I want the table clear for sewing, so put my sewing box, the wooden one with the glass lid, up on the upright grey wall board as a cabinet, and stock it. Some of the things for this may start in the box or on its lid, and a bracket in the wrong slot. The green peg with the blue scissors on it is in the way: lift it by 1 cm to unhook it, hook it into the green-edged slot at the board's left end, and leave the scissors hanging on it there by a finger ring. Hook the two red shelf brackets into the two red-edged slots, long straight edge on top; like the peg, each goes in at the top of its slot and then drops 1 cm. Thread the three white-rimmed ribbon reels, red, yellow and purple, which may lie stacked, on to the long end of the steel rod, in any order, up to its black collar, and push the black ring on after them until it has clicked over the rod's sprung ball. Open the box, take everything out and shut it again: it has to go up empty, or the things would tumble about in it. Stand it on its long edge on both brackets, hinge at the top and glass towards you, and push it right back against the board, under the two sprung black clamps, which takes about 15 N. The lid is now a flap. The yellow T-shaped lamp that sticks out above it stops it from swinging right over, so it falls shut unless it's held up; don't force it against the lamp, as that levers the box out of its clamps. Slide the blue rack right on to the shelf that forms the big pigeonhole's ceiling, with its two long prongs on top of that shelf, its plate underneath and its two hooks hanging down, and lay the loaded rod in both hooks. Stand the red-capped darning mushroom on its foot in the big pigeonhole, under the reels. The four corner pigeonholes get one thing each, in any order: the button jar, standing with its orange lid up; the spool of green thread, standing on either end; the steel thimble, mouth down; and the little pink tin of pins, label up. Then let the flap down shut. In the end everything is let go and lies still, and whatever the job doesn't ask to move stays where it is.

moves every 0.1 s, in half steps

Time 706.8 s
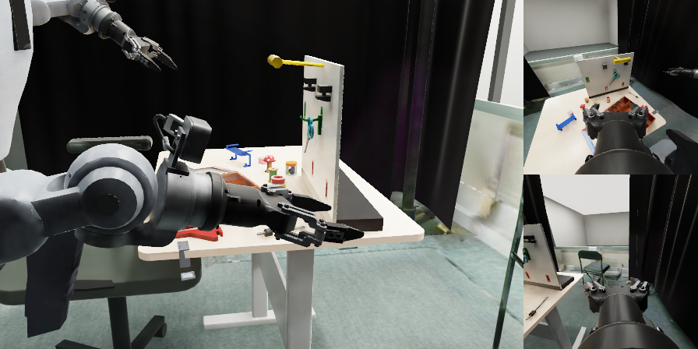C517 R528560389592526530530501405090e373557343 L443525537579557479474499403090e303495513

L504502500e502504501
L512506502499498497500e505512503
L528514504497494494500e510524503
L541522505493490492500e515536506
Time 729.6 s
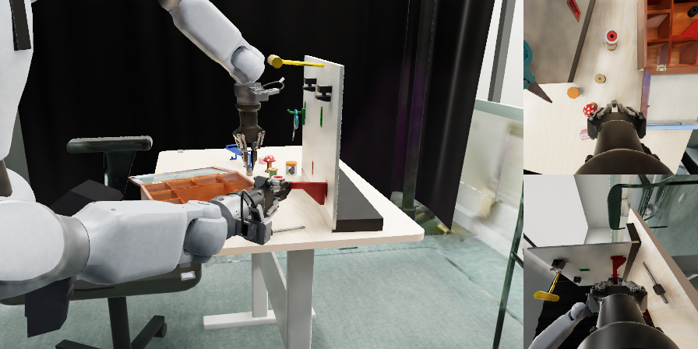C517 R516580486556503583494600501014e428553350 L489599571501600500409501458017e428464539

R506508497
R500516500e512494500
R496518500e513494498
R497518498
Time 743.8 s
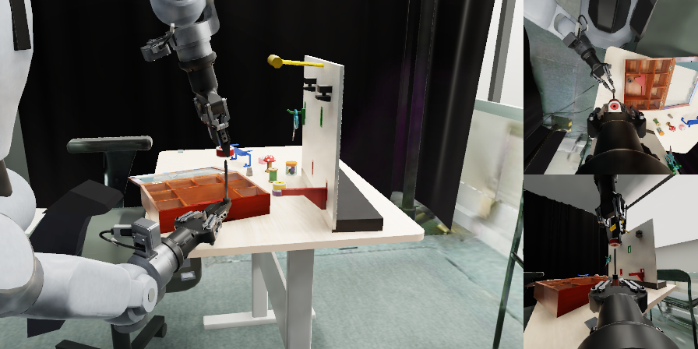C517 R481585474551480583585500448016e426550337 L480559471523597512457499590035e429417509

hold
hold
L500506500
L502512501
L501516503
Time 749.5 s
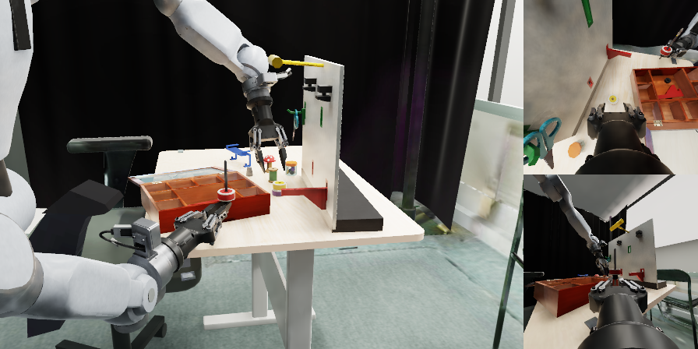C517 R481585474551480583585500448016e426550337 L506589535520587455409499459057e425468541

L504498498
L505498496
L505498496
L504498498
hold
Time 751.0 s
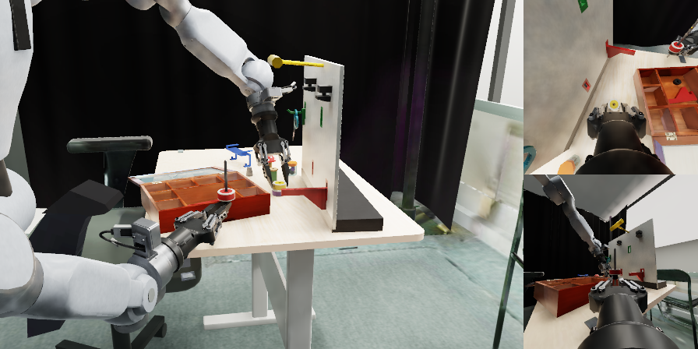C517 R481585474551480583585500448016e426550337 L510597529520587454409500459039e430474538

L501500503500500500478
L500500500500500500486
L498502499500500500486
L498502499500500500486
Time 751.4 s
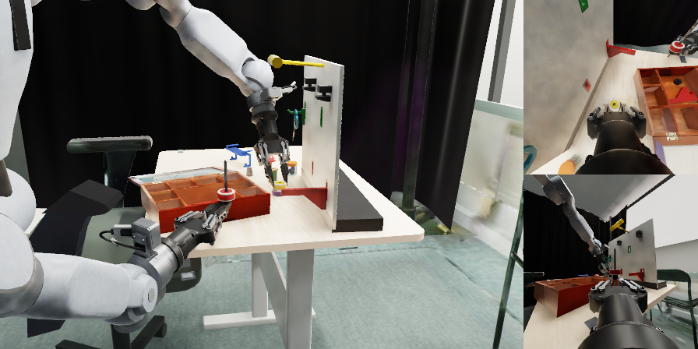C517 R481585474551480583585500448016e426550337 L510597529520587454409500459035e430473538

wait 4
L498472499
L498444499
L485428487
L464432470
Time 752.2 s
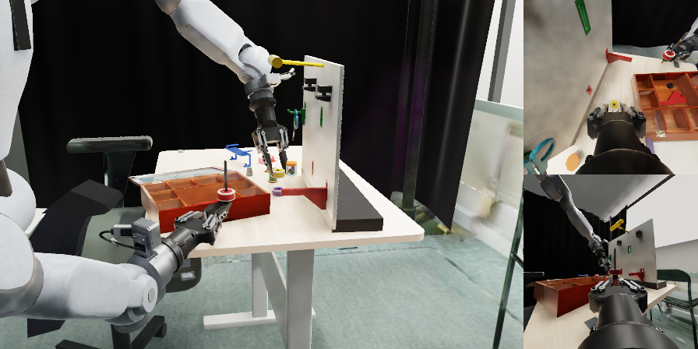C517 R481585474551480583585500448016e426550337 L508587528520587455409500459035e424465541

L437438445
L422438430
L421442413
L427448405497500501490
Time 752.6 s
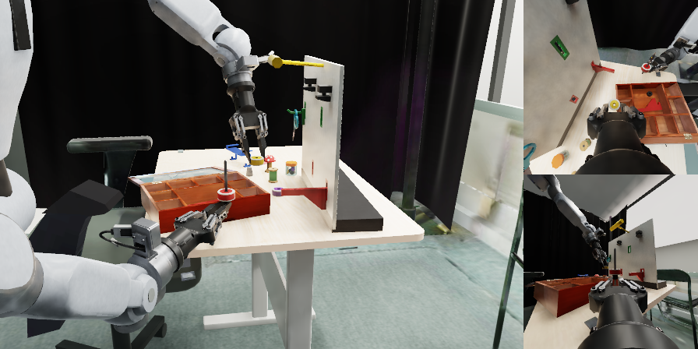C517 R481585474551480583585500448016e426550337 L494576516520587456409500458035e408453548

L436452399
L438454395
L444456392498500499490
L448458390
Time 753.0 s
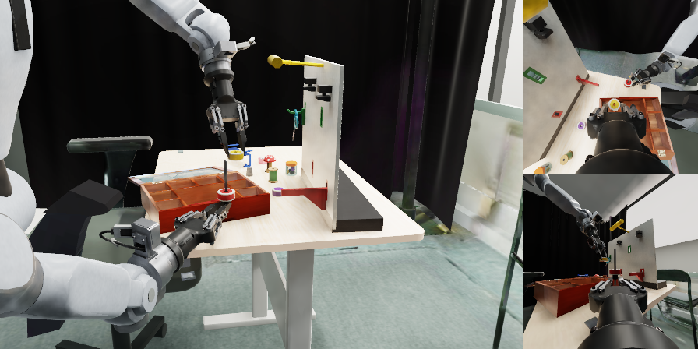C517 R481585474551480583585500448016e426550337 L482568497521587456410500457035e397449550

L455458389
L462458393
L490452400
L513450404500500500490
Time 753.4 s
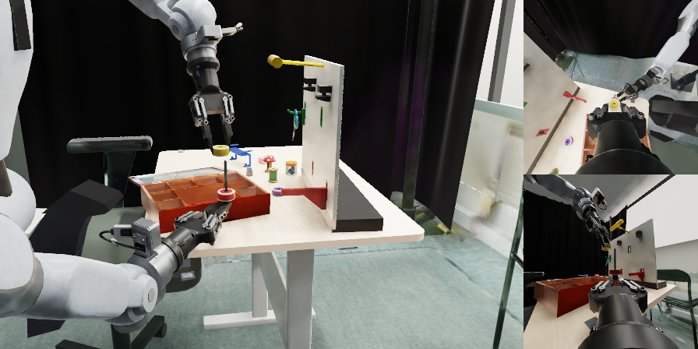C517 R481585474551480583585500448016e426550337 L478559476521587456410499456035e396446549

L522478437e550468473
L511510465e544482479
L503518490
L501508498
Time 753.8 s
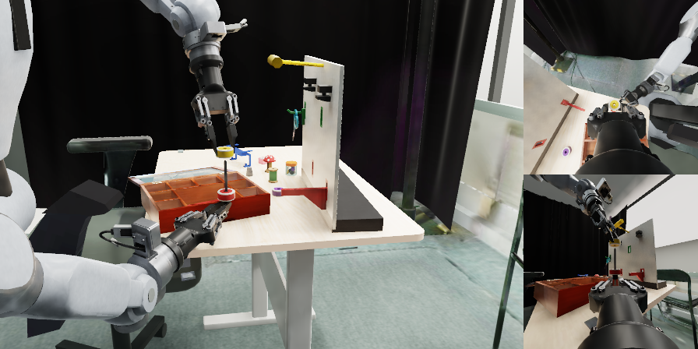C517 R481585474551480583585500448016e426550337 L480559470521587456410500457035e403442546

hold
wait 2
L500504500
L500508500
L500512500
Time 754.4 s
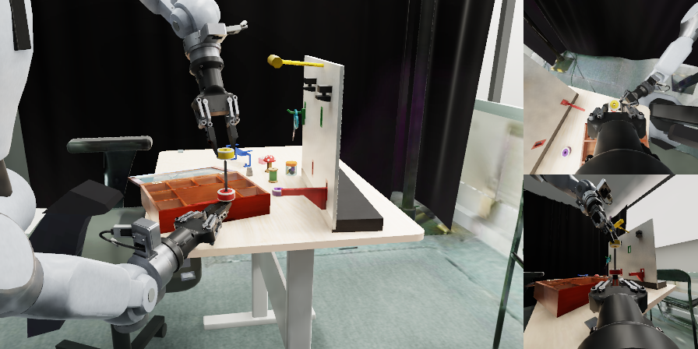C517 R481585474551480583585500448016e426550337 L480560470521587456410500457035e404442546

L499514502
L499514502
L500514500
L500510500
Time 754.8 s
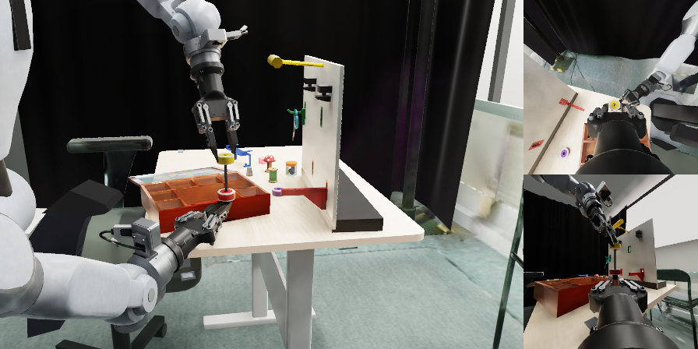C517 R481585474552480583585500447016e426550337 L480563470521587456410500456035e405443546

L500504500
hold
hold
L500524500
L499548502
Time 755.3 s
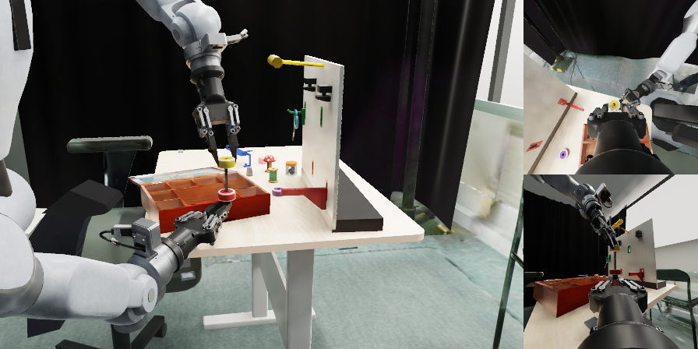C517 R481585473552480583585500447016e426550337 L480566470521587456410500457035e407444546

L496562502
L497562501
L497538501
L497512501
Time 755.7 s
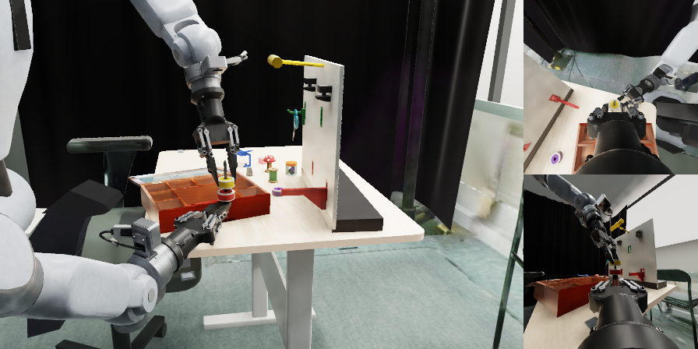C517 R481585474551480583585500448016e426550337 L480575470521587456410500457035e412448545

hold
hold
L500500500500500500514
L500500500500500500513
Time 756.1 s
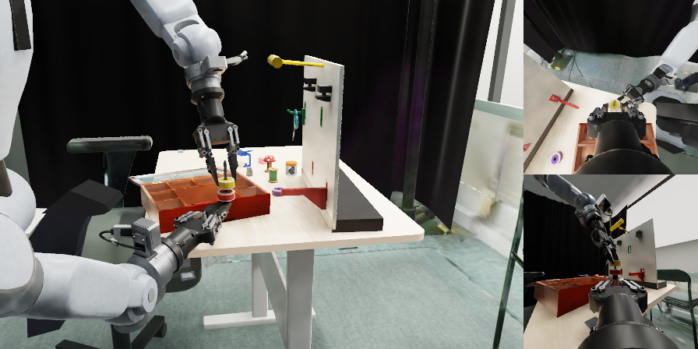C517 R481585474551480583585500448016e426550337 L480575470521587456410500457041e412448545

L500498500500500500511
hold
hold
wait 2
L500466500
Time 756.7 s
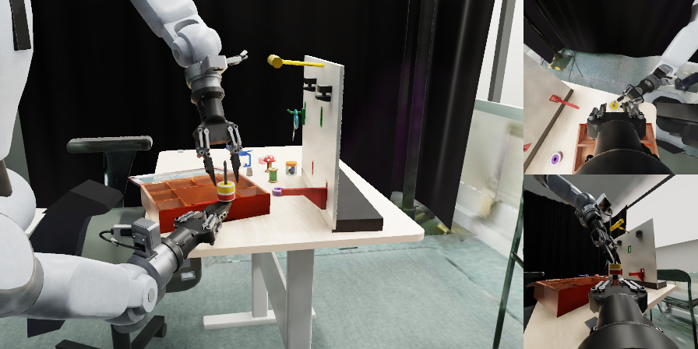C517 R481585474551480583585500448016e426550337 L480574470521587456410500457047e411447545

L500432500
L499428509
L490444517
L479492553500500500510
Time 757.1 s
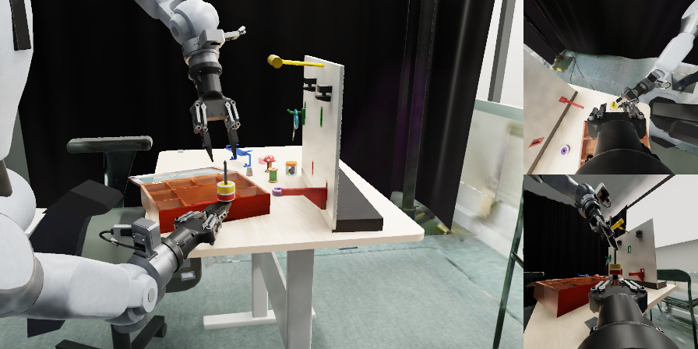C517 R481585474551480583585500448016e426550337 L478562473521587456409500458049e402444547

L475526580498502499510
L492544603499498502507
L519536608
L540530615
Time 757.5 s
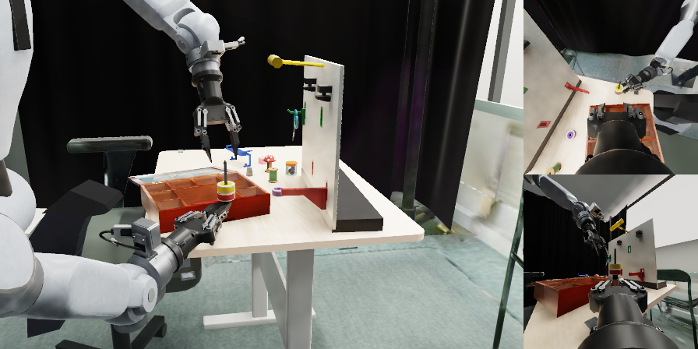C517 R481585474551480583585500448016e426550337 L478569491520587454409500459057e396448550

L545530618500498500500
L549532616
L554536611
L557542602503500499500
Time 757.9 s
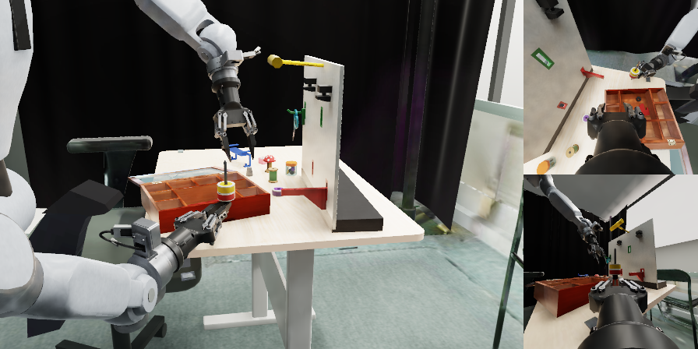C517 R481585474551480583585500448016e426550337 L488575512520586454409499459057e404452549

L560548597
L565558583
L567566575
L567572568
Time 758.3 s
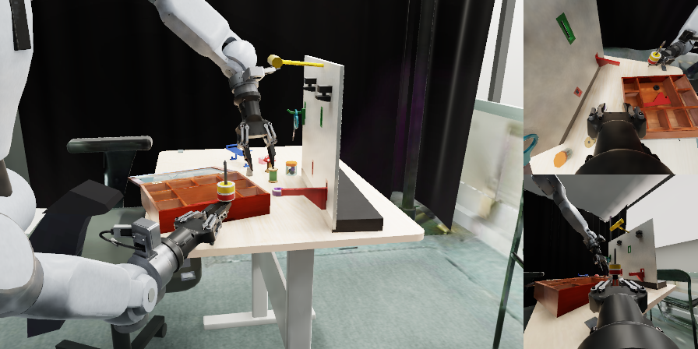C517 R481585474551480583585500448016e426550337 L500586527520586453409499459057e418461544

L569574569
L543546545
L517516523
L504498505
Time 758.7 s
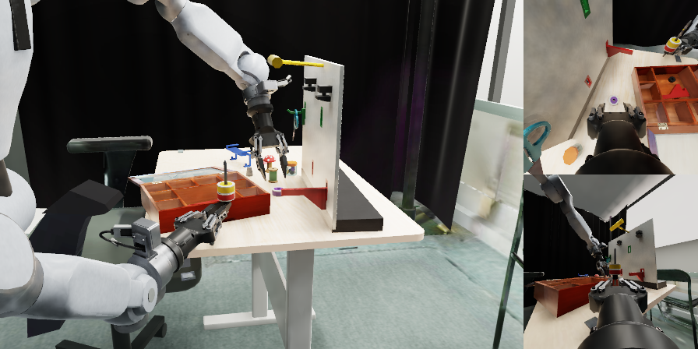C517 R481585474551480583585500448016e426550337 L507593534520587455409500459057e427471540

hold
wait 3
L505516491
L508532482
L508544474500502500494
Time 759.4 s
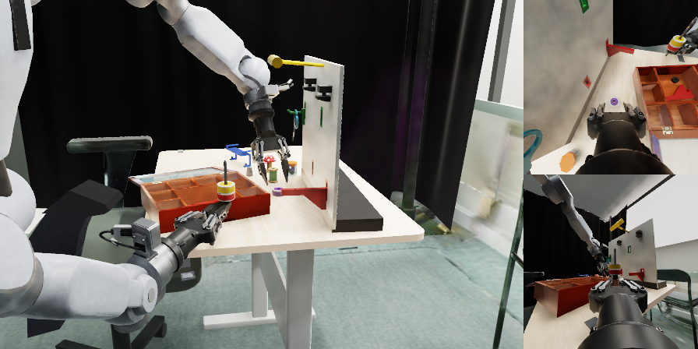C517 R481585474551480583585500448016e426550337 L508597531521587455409500459056e429473539

L508542477500502500494
L506526490500502500465
L502510497500500500468
L501500503500500500478
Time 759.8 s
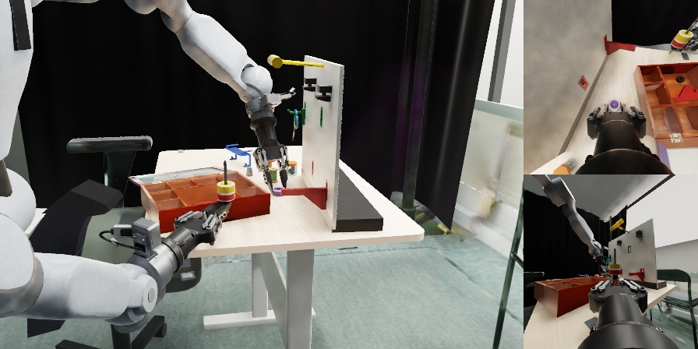C517 R481585474551480583585500448016e426550337 L509601529520587454408500460035e431476537

L499500502500500500486
L501500503500500500486
L500502500500500500486
L500502500
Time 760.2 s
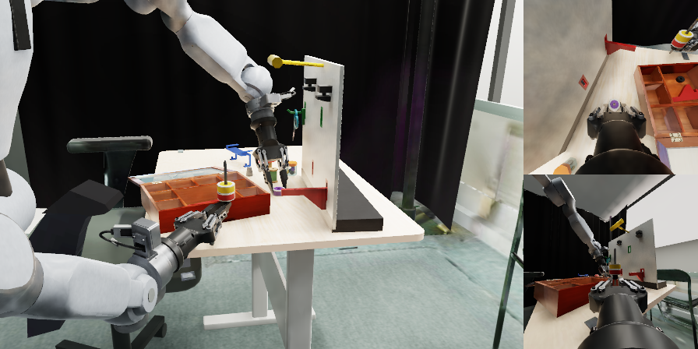C517 R481585474551480583585500448016e426550337 L509601529520587454408500460035e431475537

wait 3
L498472499
L498442499
L484424488
L462426474
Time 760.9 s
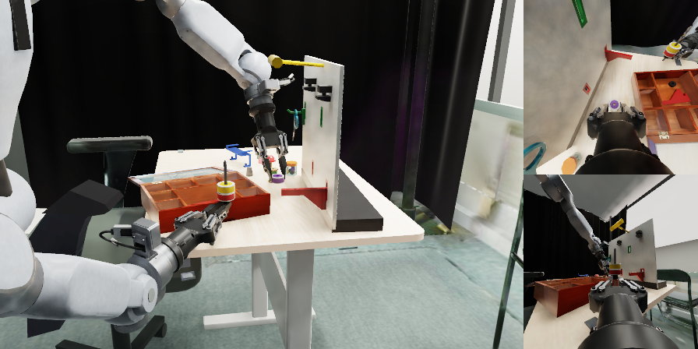C517 R481585474551480583585500448016e426550337 L507591528520587455409501460035e426467540

L437428450
L426426437
L424432420497500501490
L429438411
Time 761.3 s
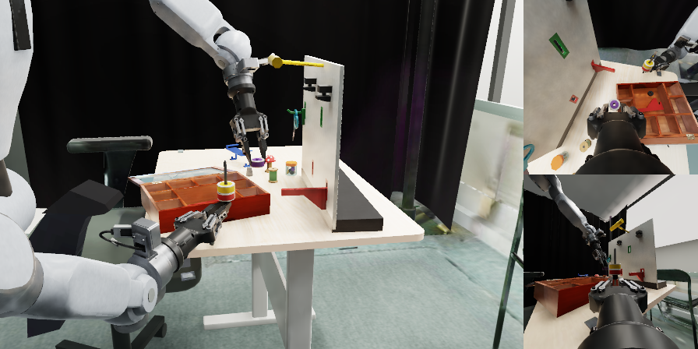C517 R481585474551480583585500448016e426550337 L494577516521587455409500459035e410453547

L432446401
L437452397498500499490
L441458390
L443460387
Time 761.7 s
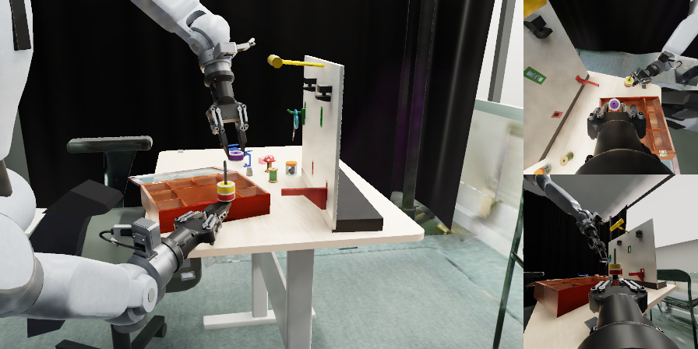C517 R481585474551480583585500448016e426550337 L482568497521587456409501458035e398447550

L452458390499500502490
L460458392
L489452399
L512446403
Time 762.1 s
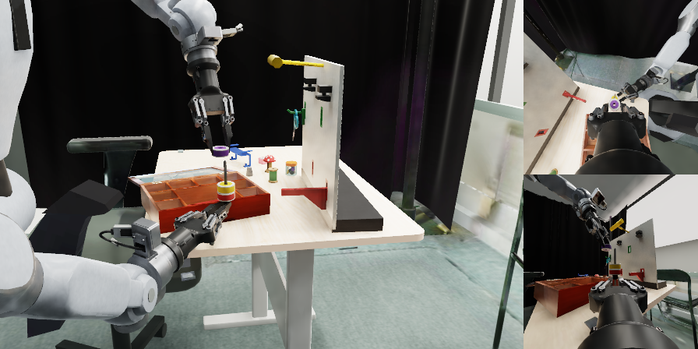C517 R481585474551480583585500448016e426550337 L478560476521587455410499457035e397444548

L521474438501500498490
L513508466
L501518489
L502504497
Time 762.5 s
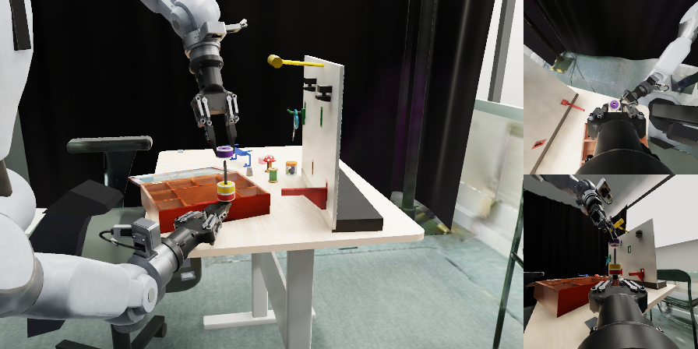C517 R481585474551480583585500448016e426550337 L480559470521587456410500457035e403442546

L504498500
hold
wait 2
L500506500
L498512499
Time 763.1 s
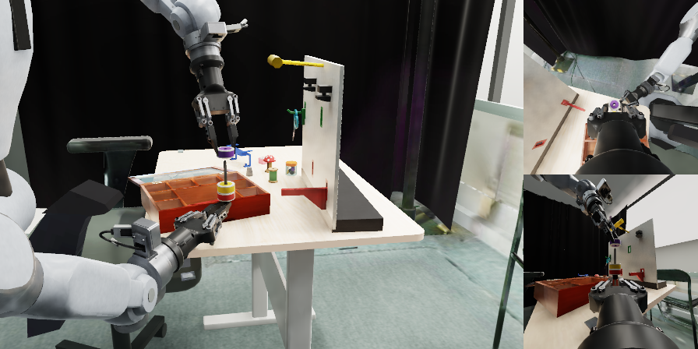C517 R481585474551480583585500448016e426550337 L480560470521587456410500457035e404442546

L497514498
L498514499
L500514500
L499514502
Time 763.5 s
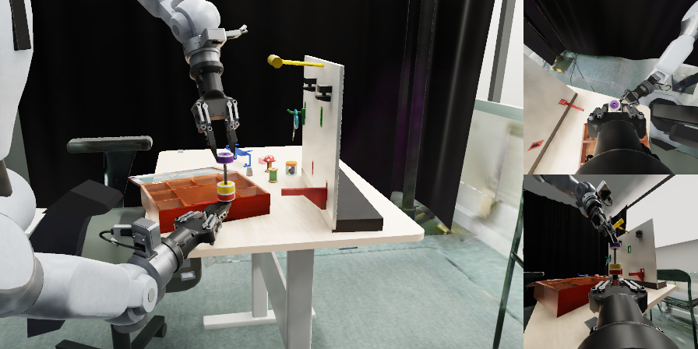C517 R481585474551480583585500448016e426550337 L480562469521587455410500457035e405443546

L499510502
L500504500
hold
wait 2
L500518500
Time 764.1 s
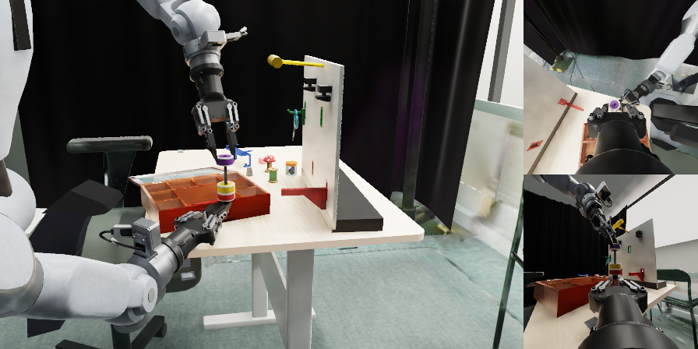C517 R481585473552480583585500447016e426550337 L480564470521587456410500457035e406444546

L500536500
L497546501
L497546501
L497528501
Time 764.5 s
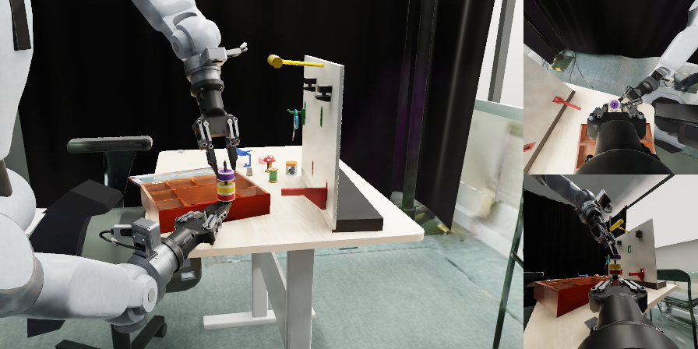C517 R481585474551480583585500447016e426550337 L480572470521587456410500456035e410446545

L498510499
hold
hold
hold
L500500500500500500514
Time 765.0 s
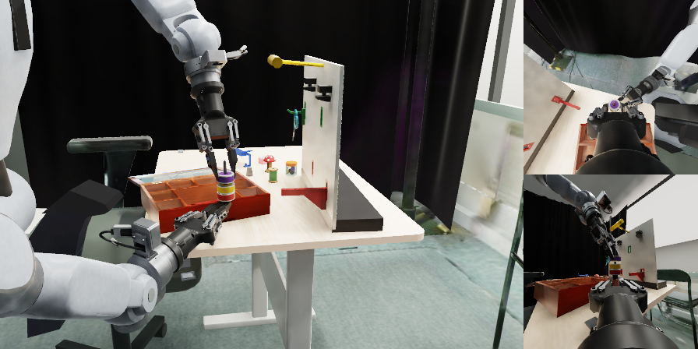C517 R481585474551480583585500448016e426550337 L480572470521587456410500457036e410447545

L500500500500500500513
L500500500500500500510
hold
hold
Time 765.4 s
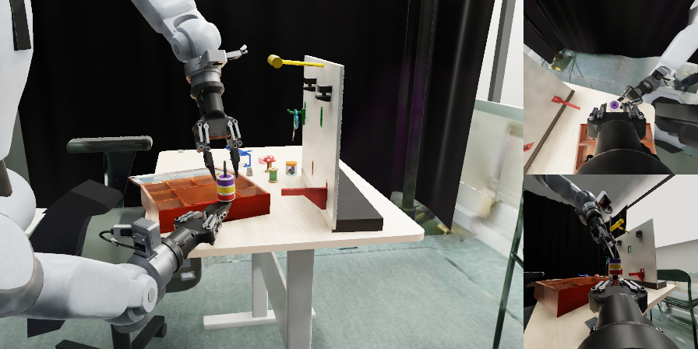C517 R481585474551480583585500448016e426550337 L480572470521587456410500457046e410446545

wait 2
L500466500
L498432499
L493452512504506500500
L481494526508512502500
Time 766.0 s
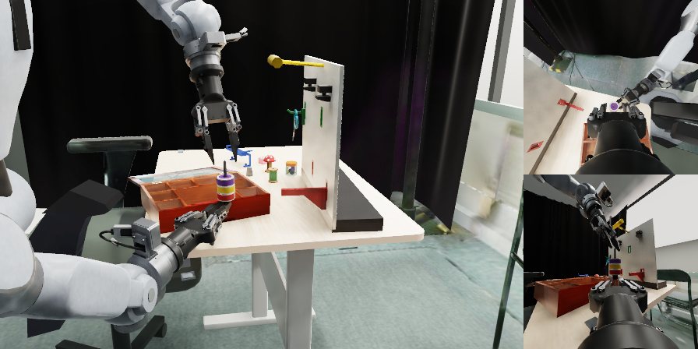C517 R481585474551480583585500448016e426550337 L479564471519588457408500460046e406443545

L464548546513516505500
L461576556518520505500
L452592560520520509500
L453590558519520506500
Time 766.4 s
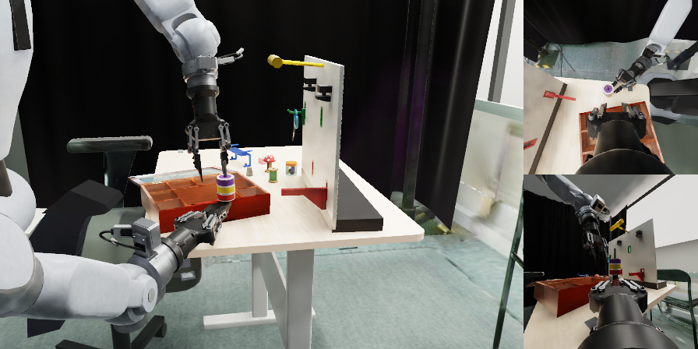C517 R481585474551480583585500448016e426550337 L471579481511593466403502474046e411444543

L453590558519520506500
L452590560518520508500
L472554537510512506500
L489518515
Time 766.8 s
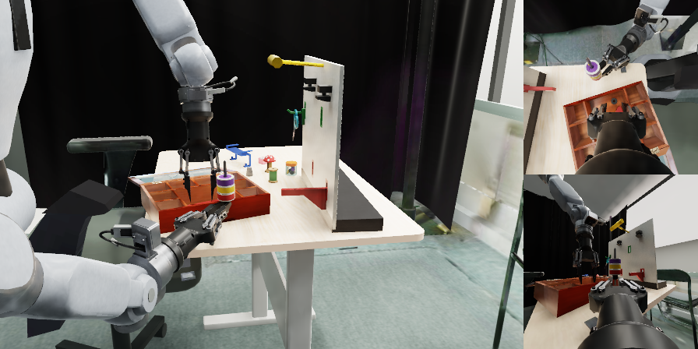C517 R481585474551480583585500448016e426550337 L464592490504596474401500485046e418447541

hold
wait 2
L500518496501500498495
L501536491500500500495
L494546490501500503493
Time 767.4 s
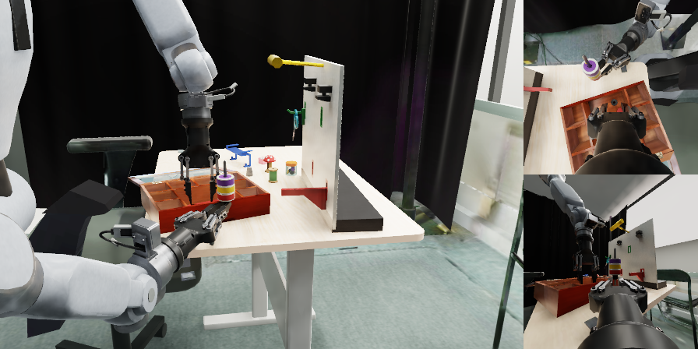C517 R481585474551480583585500448016e426550337 L464596489504597474401500485042e420449541

L499544490
L500526493500500500468
L499510497500500500470
L503500499501500498480
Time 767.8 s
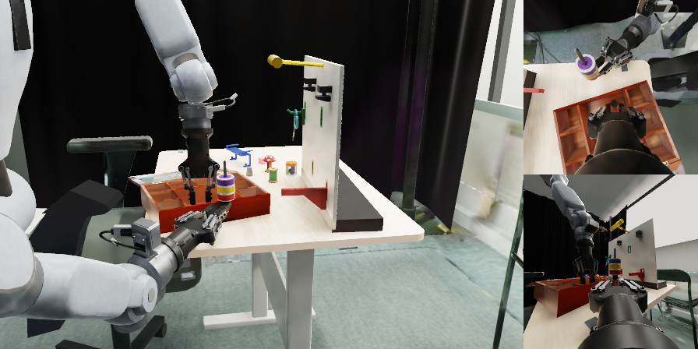C517 R481585474551480583585500448016e426550337 L464601488504597475401500485023e423452539

L502500501500500500487
L500500500500500500487
L502500501500500500487
hold
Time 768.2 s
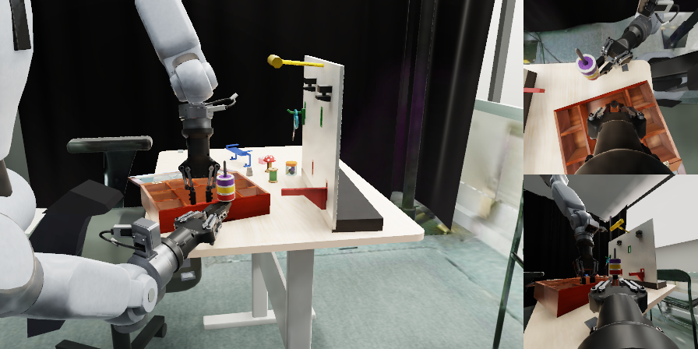C517 R481585474551480583585500448016e426550337 L464601488504597475401500485023e423452540

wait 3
L500474500
L500448500
L503434499
L500434500
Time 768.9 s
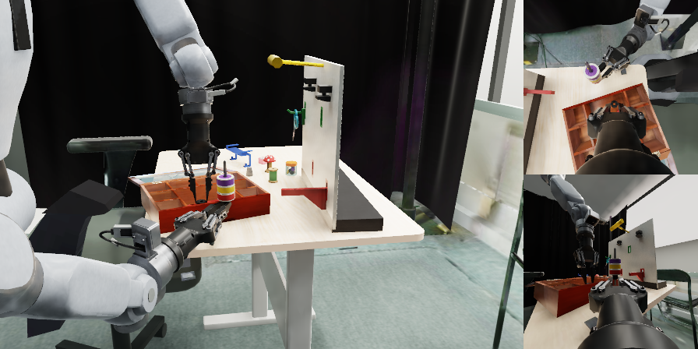C517 R481585474551480583585500448016e426550337 L464591488503597475401500485023e419446540

L507432492
L513430485
L527426469
L538422457501498498490
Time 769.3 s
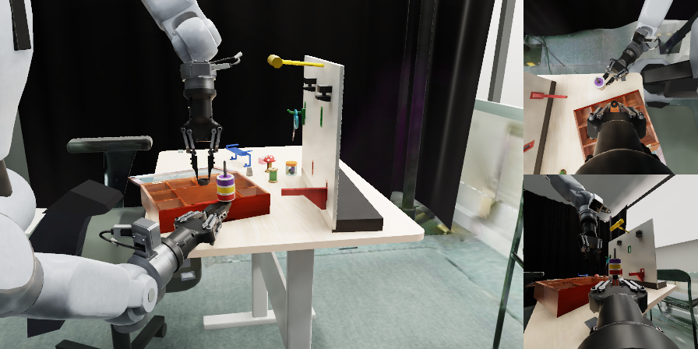C517 R481585474551480583585500448016e426550337 L467577484503597475401499484023e415438539

L547418451
L547418451499498497490
L548420452
L550422453501498498490
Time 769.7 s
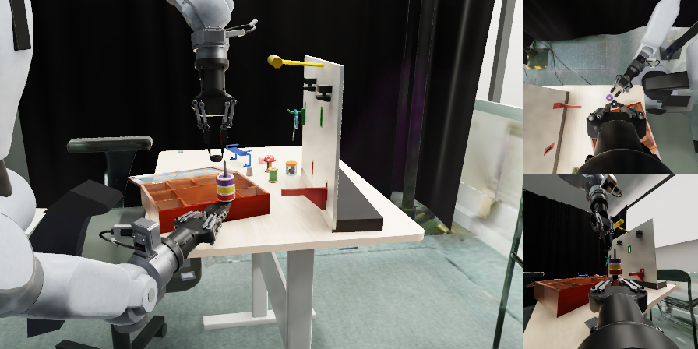C517 R481585474551480583585500448016e426550337 L476561474504597475402499482023e416432534

L537460468
L522498485
L504514498e515494486
L501506498e508490486
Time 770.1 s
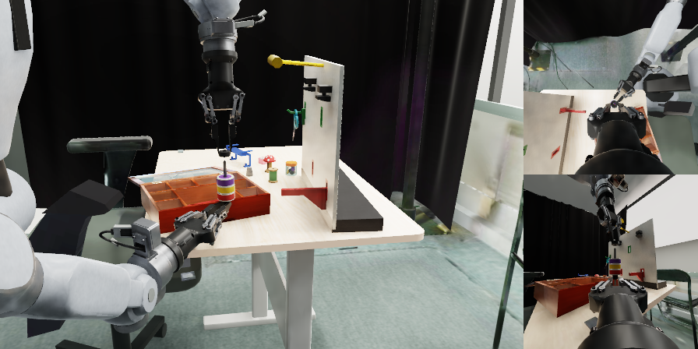C517 R481585474551480583585500448016e426550337 L479559470504597475402500482023e419429531

L502500504
hold
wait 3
L500506500
L497512501
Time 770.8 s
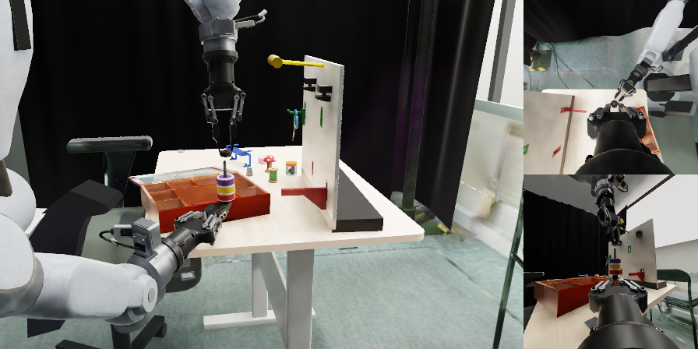C517 R481585474551480583585500448016e426550337 L480560470505597475402500482023e420429530

L496516500
L496516500
L496516500
L497516501e511498488
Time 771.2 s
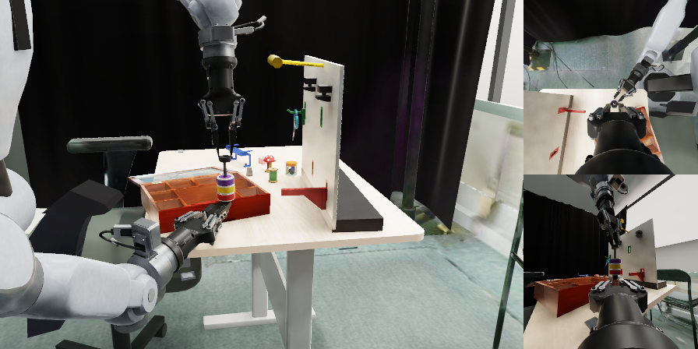C517 R481585474552480583585500447016e426550337 L479562470505597475402500482023e421430530

L497512501e509494489
L499504502
hold
hold
L499510502
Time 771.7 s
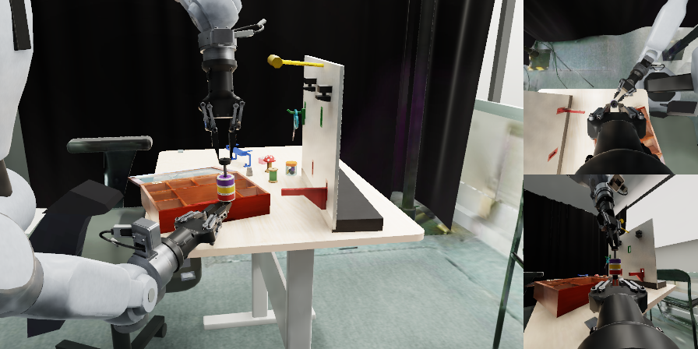C517 R481585474552480583585500447016e426550337 L479564470505597475402500482023e422429529

L499520502
L499524502
L499520502
L499518502
